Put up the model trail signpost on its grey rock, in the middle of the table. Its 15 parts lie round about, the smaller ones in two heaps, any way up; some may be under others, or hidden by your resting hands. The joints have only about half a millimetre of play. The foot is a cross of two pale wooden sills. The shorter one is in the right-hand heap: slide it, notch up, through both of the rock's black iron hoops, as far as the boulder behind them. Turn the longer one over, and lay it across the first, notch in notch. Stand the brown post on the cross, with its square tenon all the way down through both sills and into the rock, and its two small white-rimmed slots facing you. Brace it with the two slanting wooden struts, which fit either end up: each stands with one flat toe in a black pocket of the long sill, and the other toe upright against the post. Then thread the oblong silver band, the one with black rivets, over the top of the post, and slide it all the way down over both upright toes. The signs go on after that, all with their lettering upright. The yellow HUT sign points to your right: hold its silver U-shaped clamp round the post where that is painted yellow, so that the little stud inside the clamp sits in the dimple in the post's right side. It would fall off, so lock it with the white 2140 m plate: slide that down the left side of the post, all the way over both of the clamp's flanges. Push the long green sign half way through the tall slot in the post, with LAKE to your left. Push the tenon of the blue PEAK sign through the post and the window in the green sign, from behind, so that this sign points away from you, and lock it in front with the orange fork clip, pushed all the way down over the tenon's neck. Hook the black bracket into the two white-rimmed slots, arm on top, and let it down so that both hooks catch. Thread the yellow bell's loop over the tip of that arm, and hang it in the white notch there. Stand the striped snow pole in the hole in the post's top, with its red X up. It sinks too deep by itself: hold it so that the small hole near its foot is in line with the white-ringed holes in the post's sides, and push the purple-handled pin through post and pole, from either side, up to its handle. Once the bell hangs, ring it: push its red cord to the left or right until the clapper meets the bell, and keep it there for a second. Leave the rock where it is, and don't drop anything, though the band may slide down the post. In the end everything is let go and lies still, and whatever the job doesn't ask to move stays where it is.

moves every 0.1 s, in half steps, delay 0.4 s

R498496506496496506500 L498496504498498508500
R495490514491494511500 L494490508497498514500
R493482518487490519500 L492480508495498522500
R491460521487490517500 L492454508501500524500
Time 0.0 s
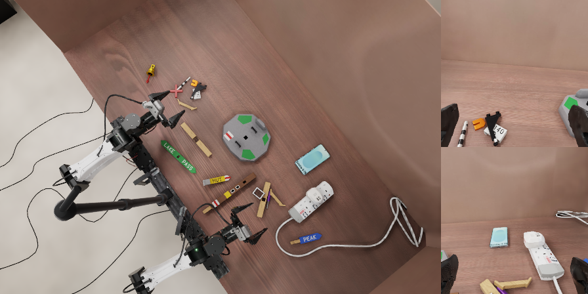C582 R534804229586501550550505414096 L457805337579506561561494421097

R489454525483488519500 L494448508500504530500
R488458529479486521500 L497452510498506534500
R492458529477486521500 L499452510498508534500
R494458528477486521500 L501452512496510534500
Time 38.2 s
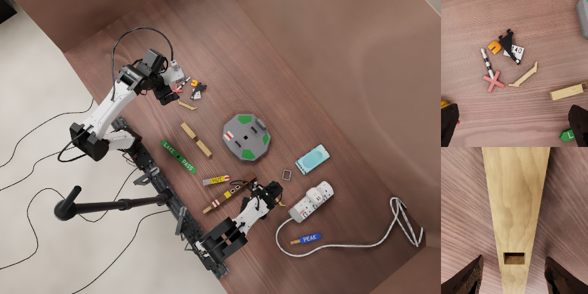C582 R530851229494597476597500476051 L453802350537591517543499410097

R502500500500500500461
R502498502500500500461
R502498502500500498481
R504498502502500498491
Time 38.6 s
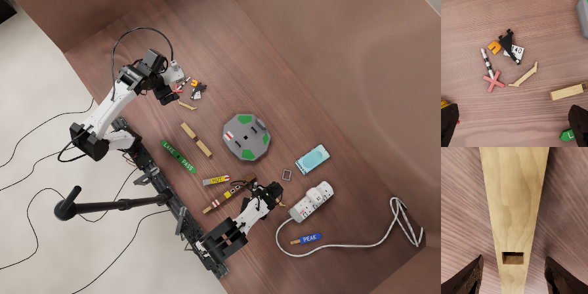C582 R531851229494597476597500477051 L453802350537591517543499410097

R502498502502500498490
R500498500500500500490
R500498500
hold
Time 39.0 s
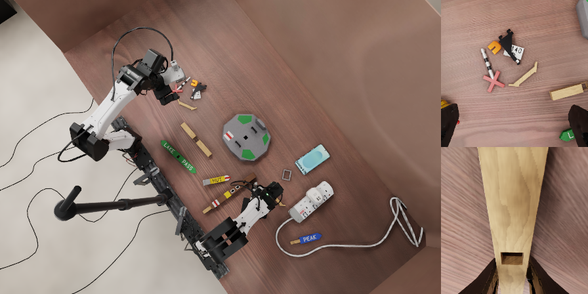C582 R531851229494597476597500477022 L453802350537591517543499410097

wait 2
R513478513506500494490 L514498491496500496460
R525456523511500487490 L527494482489498491460
R523442525511500489490 L539488478481492485474
R515434519512502491490 L549484473475488479492
R514438531520504493490 L556474469467484476500
R516442543528506490490 L562468464462480472500
R524448565539506490490 L566464460456478472500
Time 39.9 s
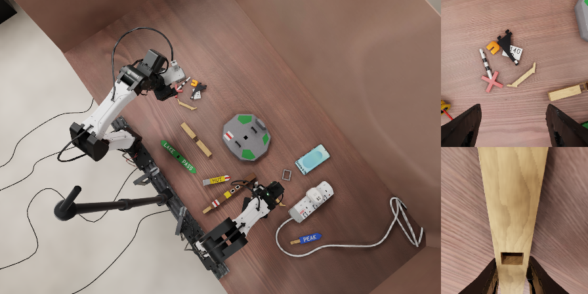C582 R532849230496597477597499477022 L454802349538591515544497410056

R524454577545508489490 L564464458454478472500
R525456585552506491490 L564462456451478475500
R523454591554506491490 L561460453449480477500
R507462594554498495490 L559458451447480479500
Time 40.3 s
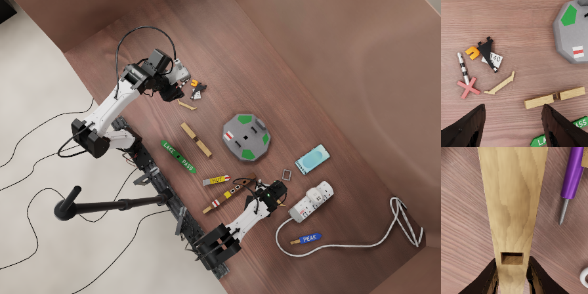C582 R535841233500599484597496476022 L461800345546589506550480416050

R489472597552490499490 L557456451447482481500
R483472599550484499490 L553456449445482483500
R479470597548480499490 L551456449445484485500
R477464597548476497490 L549454447443486489500
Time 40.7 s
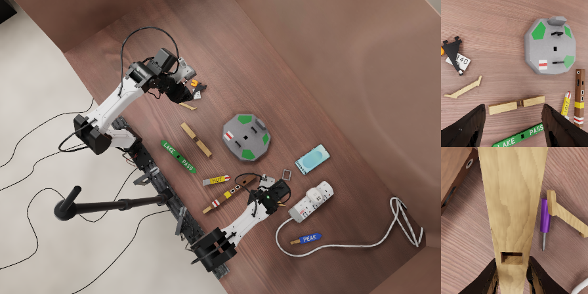C582 R539838244506600506596496474022 L469796339555583492555457429050

R475460596548472495490 L547452447443486491500
R469454592548468495490 L545452447443488491500
R465452588546466495490 L543450448442488493500
R461446584546466495490 L541450448442490497500
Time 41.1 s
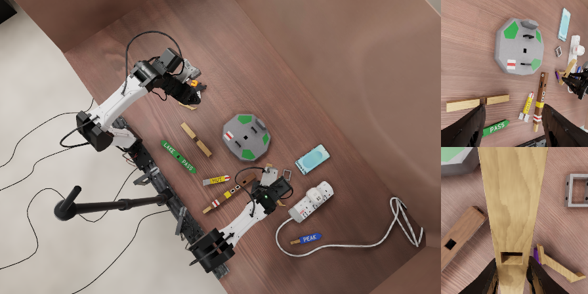C582 R543834259511595531597496478022 L477791333562575478558437448050

R456444581544464494490 L539448448442492499500
R450440575544462494490 L533448448442494501500
R446438573542462492490 L531448448440494501500
R442434567542460492490 L529448448440496503500
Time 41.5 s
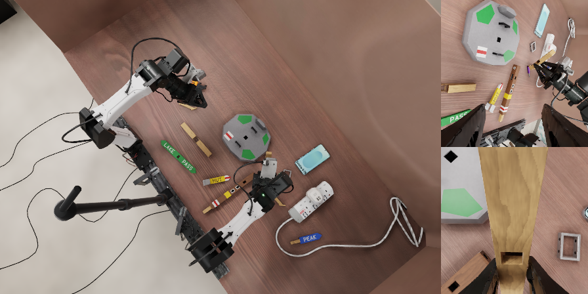C582 R544829272513584553599492488022 L483786326566566464559425470050

R439432563542460492490 L529446448440498505500
R437432556541460490490 L527444448442500507500
R433432552539458490490 L523444449440500509500
R426432544537458490490 L521446451443502511500
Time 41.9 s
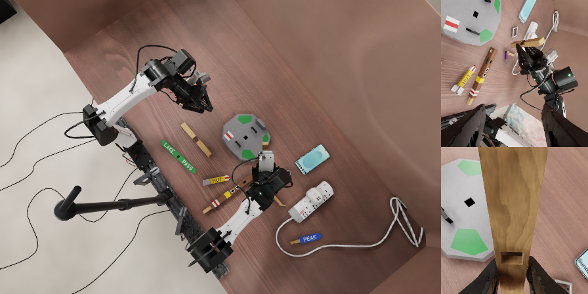C582 R542821284510570571599485501022 L488780319567556451561421494050

R424430540537456488490 L519448453445504513500
R420430535535456488490 L515460451451504513500
R420430531535456486490 L511470447457504512500
R415432523535456484490 L521476449466504508500
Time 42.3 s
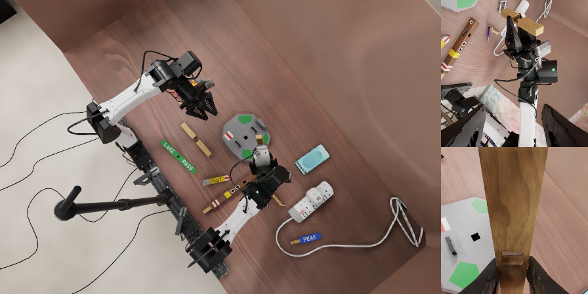C582 R539812293503553585596474512022 L492774313566544439564425515050

R415436517533456484490 L527486448470504510500
R428454508524466491490 L516488459476502509500
R432458504522468493490 L498490472481502511500
R434462500520468491490 L491492482486502509500
